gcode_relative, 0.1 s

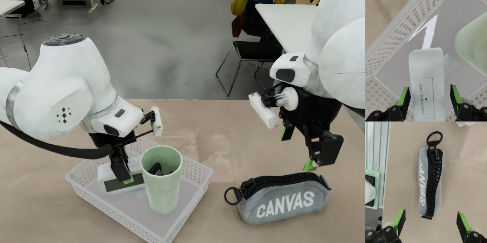R 319 -230 173, 0 0 -100, 98 21 0, 82. L 370 142 59, 4 -17 -98, -96 -29 1, 64. Camera -62 14 569, 77 -1 -63, -1 -100 2

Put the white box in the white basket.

T1 G91 G1 X0.0 Y0.0 Z0.0 A0.0 B0.0 C0.0 S82.2
T2 G91 G1 X0.0 Y-0.1 Z15.0 A0.0 B0.0 C0.0 S64.2
